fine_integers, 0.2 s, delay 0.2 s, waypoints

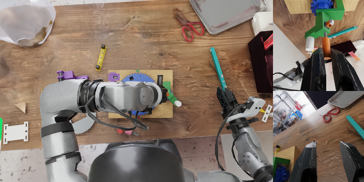R 245 -282 129, 96 15 -22, 1 -84 -54, 30. L 229 -81 190, 19 -52 -83, 96 -9 27, 11. Camera 106 9 737, 24 -1 -97, -5 -100 0
24511,-28214,12867,-21056,4510,-16050,3001,22852,-8111,18963,19692,16623,-2757,1092

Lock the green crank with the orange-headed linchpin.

24532,-28206,12889,-21092,4494,-16050,3198,23854,-8642,19007,19317,16562,-2750,0
